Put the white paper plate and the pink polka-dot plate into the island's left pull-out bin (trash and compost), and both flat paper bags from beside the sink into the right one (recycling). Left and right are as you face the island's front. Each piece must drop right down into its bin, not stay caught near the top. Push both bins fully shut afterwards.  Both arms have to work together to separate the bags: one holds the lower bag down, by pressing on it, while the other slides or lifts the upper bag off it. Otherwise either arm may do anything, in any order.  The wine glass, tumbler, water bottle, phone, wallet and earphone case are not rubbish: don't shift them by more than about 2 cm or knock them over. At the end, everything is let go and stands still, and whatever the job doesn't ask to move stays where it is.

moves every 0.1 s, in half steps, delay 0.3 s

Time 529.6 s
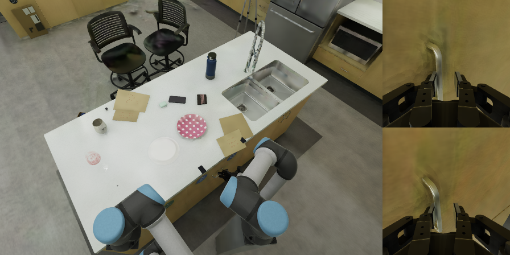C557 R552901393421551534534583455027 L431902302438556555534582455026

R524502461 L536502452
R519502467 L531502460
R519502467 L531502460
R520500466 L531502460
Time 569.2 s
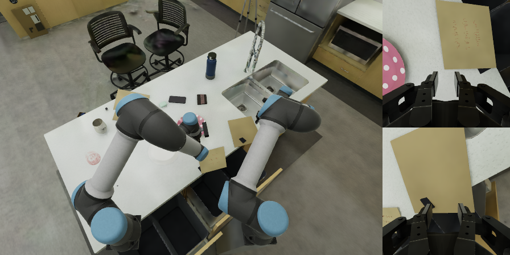C557 R617810454460589478591541499040 L508800408520598503513500401026

R565586449515528594500
R567576453520534590500
R569566457523540582500
R569558461525542571500
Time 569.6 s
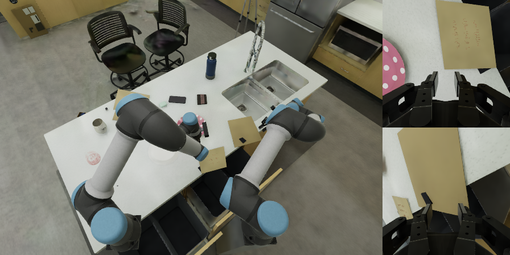C557 R624821448432570480572569497040 L508800408520598503513500401026

R563548467522542560500
R554540473519538548500
R540532479513530535500
R526522486507520522500
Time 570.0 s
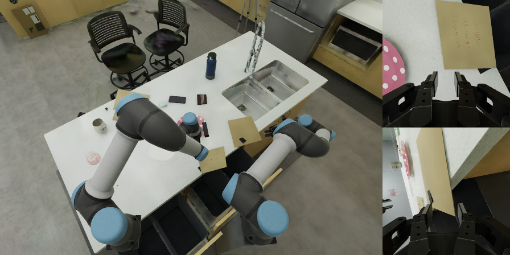C557 R632829443410543496543590496040 L508800408520598503513500401026

R514516490504512512500
R506512494503506507500
R501510496
R498508499
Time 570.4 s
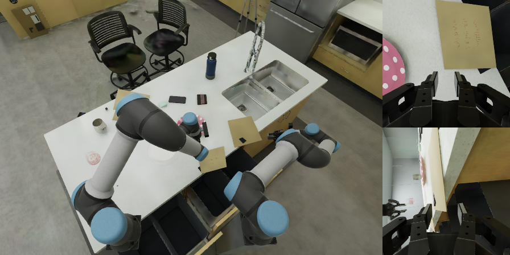C557 R638832440405528511528596497040 L508800408520598503513500401026

R497508498
R497508498
R498506499
hold
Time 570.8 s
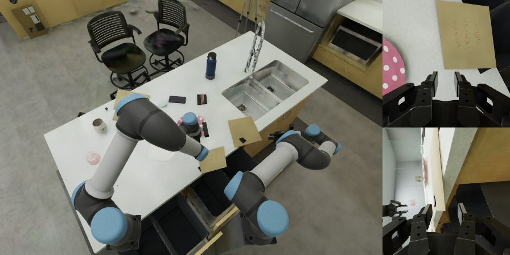C557 R639832440404526513526597498040 L508800408520598503513500401026

hold
hold
hold
hold
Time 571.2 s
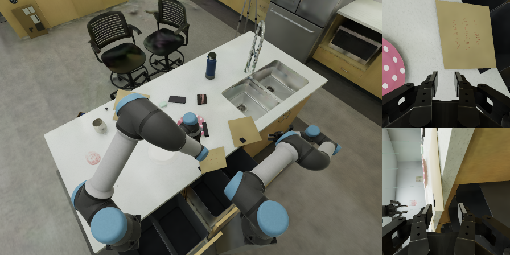C557 R639833440404525513525597497040 L508800408520598503513500401026

hold
R488500504
R459508511
R420514519
R385514522
R367512520
R377508515
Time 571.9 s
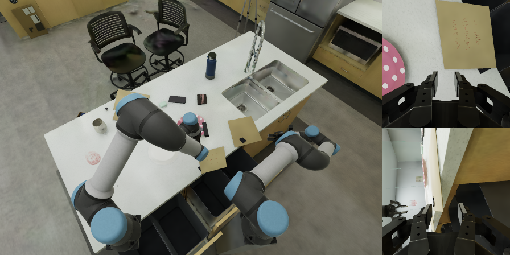C557 R637834440404525513525597497040 L508800408520598503513500401026

R411502511
R443498506
R471496505
R485494505
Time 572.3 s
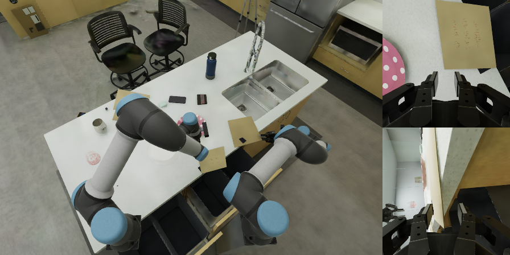C557 R623837442404525513525597497040 L508800408520598503513500401026

R494494506
R497492505
R499492504
R501494503
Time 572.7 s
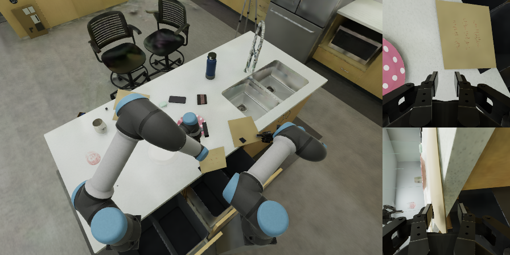C557 R618837442404525513525597497040 L508800408520598503513500401026

R502496501
hold
hold
hold
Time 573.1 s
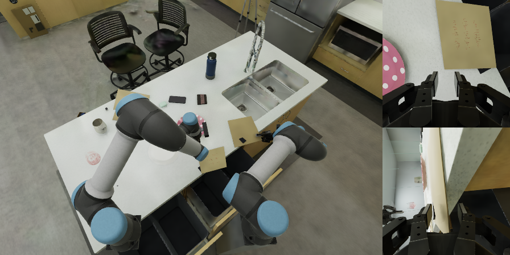C557 R617836443404526513525597497040 L508800408520598503513500401026

hold
R500502500500500500460
R500502500500500500460
R500502500500500500460
hold
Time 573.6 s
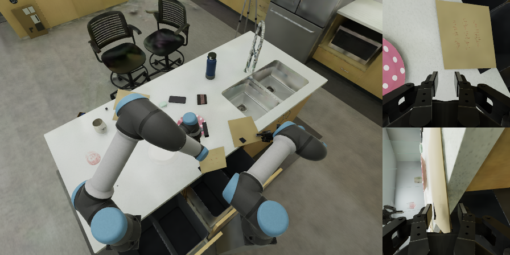C557 R618836443404526513526597498040 L508800408520598503513500401026

R500502500500500500475
R500502500500500500490
R498504499500500500491
R499504497500500500493
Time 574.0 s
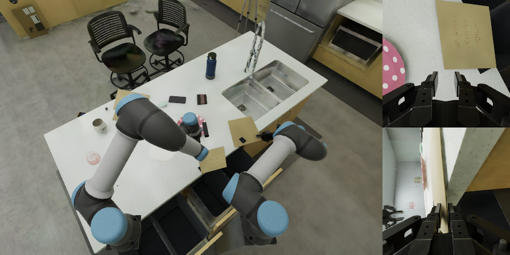C557 R618836443404526513526597498010 L508800408520598503513500401026

R499504497500500500494
R499504497500500500494
R499504497
R499504497
R499502497
hold
R498498499
R498494499
R498458499
R498422499
R500388500
R502366501
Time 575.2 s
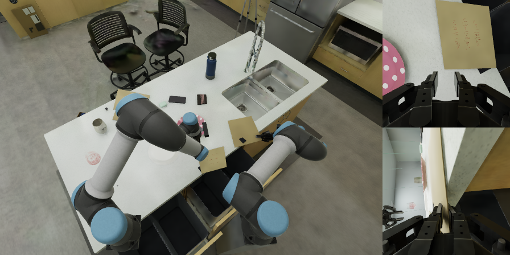C557 R618836443404526513526597498006 L508800408520598503513500401026

R503388502
R503418502
R503448502
R503470502
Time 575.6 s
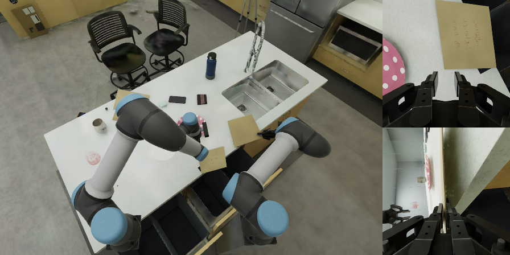C557 R617826442404525513525597497004 L508800408520598503513500401026

R503480502
R503488502
R503492502
R502498501
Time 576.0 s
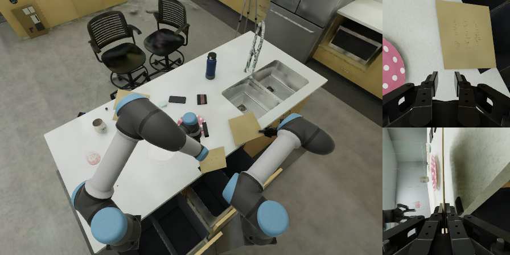C557 R617819442404526513525597497003 L508800408520598503513500401026

hold
hold
R499504502
R499504502
